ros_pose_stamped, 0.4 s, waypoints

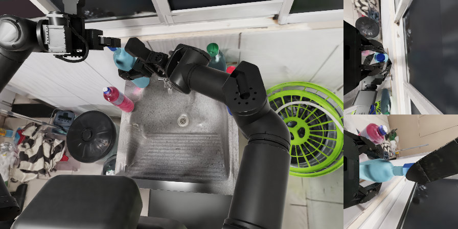R 575 193 186, 34 85 -41, 93 -37 1, 78. L 572 176 311, 46 -4 -89, -9 -100 0, 31. Camera 150 -200 948, 26 23 -94, 6 -97 -22
right_pose: {position: {x: 0.5746, y: 0.1932, z: 0.1859}, orientation: {x: -0.695, y: -0.471, z: -0.452, w: 0.302}}
right_gripper: {position: 0.0781}
left_pose: {position: {x: 0.5719, y: 0.1761, z: 0.3110}, orientation: {x: 0.970, y: -0.041, z: 0.238, w: 0.011}}
left_gripper: {position: 0.0313}

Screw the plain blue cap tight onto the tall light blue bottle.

right_pose: {position: {x: 0.5746, y: 0.1932, z: 0.1859}, orientation: {x: -0.694, y: -0.471, z: -0.453, w: 0.302}}
right_gripper: {position: 0.0638}
left_pose: {position: {x: 0.5747, y: 0.1776, z: 0.2964}, orientation: {x: 0.970, y: -0.041, z: 0.238, w: 0.008}}
left_gripper: {position: 0.0201}
